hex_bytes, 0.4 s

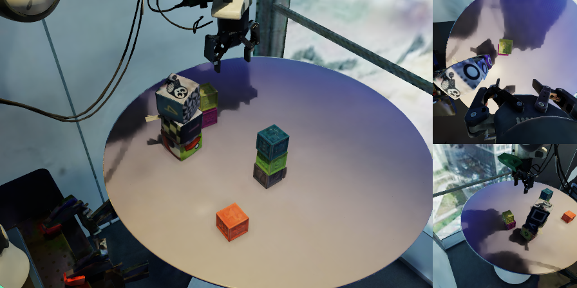R 39 580 897, 1 100 1, 85 -2 53, 87. Camera 807, 0 69 72, 100 0 0

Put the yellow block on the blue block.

A1078A8DB7F080183B001
